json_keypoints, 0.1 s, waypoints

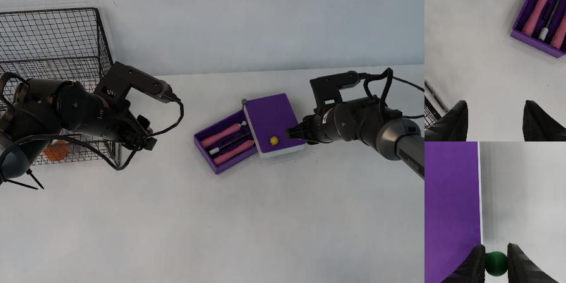R 423 -232 82, 44 7 -90, 15 -99 0, 16. L 379 103 191, 35 -29 -89, -60 -80 2, 36. Camera 10 -6 783, 49 -3 -87, -6 -100 0
{"right": {"points": [370.3, -240.4, 189.5, 420.4, -214.6, 82.1, 425.9, -249.8, 82.1]}, "left": {"points": [336.9, 138.3, 297.9, 362.2, 81.0, 191.8, 396.0, 125.5, 190.5]}}

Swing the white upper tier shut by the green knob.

{"right": {"points": [326.1, -195.5, 190.0, 371.4, -164.7, 82.1, 380.8, -194.1, 82.1]}, "left": {"points": [337.6, 138.8, 297.4, 362.0, 81.8, 191.1, 395.8, 125.0, 189.8]}}
